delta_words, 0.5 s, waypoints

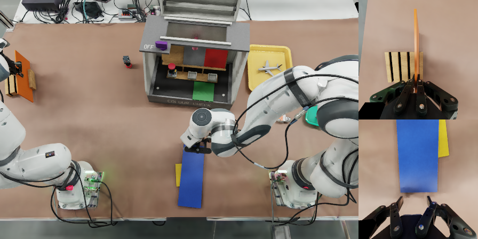R 78 1023 256, 1 100 0, -100 1 9, 70. L -900 948 618, 0 100 1, 94 0 33, 5. Camera 1042, -1 94 35, 100 1 0

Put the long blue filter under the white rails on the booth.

R left 11 down 11 away 1 cw 1 tipleft 1 open 1 L left 1 down 1 away 1 tipleft 1 close 5
